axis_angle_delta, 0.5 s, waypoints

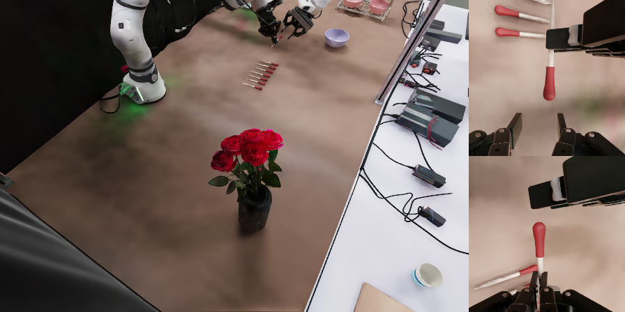R 390 21 120, 52 1 -85, 85 -3 52, 5. L 412 117 116, -54 -9 -84, -84 -3 54, 45. Camera 847 -1140 869, -29 48 -83, 86 51 0

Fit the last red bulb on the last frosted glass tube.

right position: -1.2 0.2 -1.2; rotation: 0.37 0.31 -0.88 51.5; gripper: 0.0
left position: -0.4 13.3 0.8; rotation: 0.40 -0.74 0.53 12.8; gripper: 4.5
